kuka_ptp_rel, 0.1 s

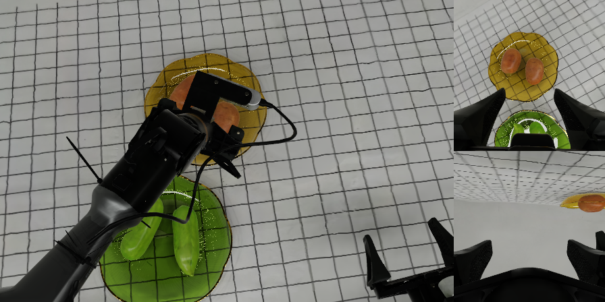R joints 6 -1 4 0 16 -2, 181 -279 140, 97 10 -23, -11 99 -5, 100. L joints -37 111 -97 9 53 -12, 398 9 146, 41 -16 -90, -49 -87 -7, 89. Camera 151 -2 748, 31 -3 -95, -13 -99 -1

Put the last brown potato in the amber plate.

L: GRIP(90.1)
